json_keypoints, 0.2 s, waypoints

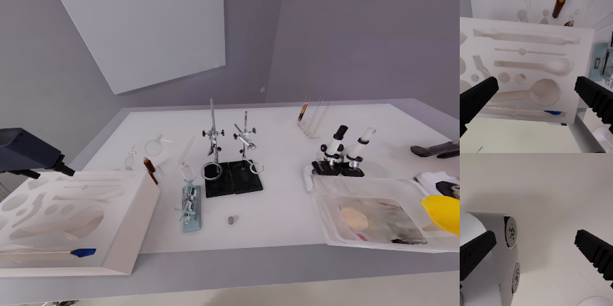R 253 -423 -329, 19 0 -98, -1 -100 0, 82. L 574 483 308, 21 2 -98, 9 -100 0, 82. Base. Camera 327 0 624, 71 1 -71, 0 -100 -1
{"right": {"points": [230.4, -422.6, -211.6, 253.7, -371.9, -329.5, 252.9, -473.9, -329.4]}, "left": {"points": [549.0, 481.0, 425.1, 578.5, 432.5, 307.8, 569.1, 534.0, 307.7]}, "base": [0.0, 0.0, 0.000]}

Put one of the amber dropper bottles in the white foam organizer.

{"right": {"points": [230.3, -422.6, -211.6, 253.6, -372.0, -329.5, 252.8, -474.0, -329.3]}, "left": {"points": [549.1, 481.0, 425.1, 578.5, 432.5, 307.7, 569.2, 534.0, 307.7]}, "base": [9.3, -1.6, -0.020]}
